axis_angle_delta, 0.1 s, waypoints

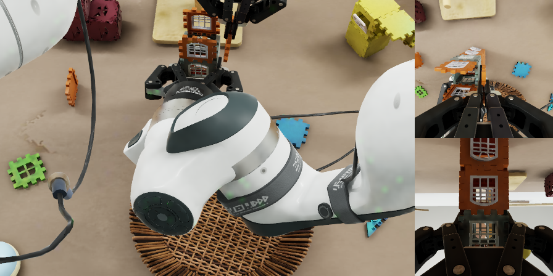R 567 35 112, 91 -7 -41, 7 100 0, 54. L 565 -9 198, -2 11 -99, -8 -99 -11, 6. Camera -7 2 867, 50 2 -86, 4 -100 0

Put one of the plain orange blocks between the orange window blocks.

right position: 0.0 0.0 0.0; rotation: -0.03 0.71 -0.70 0.2; gripper: 1.5
left position: 0.3 0.2 -0.1; rotation: -0.69 -0.71 -0.15 1.6; gripper: 0.0
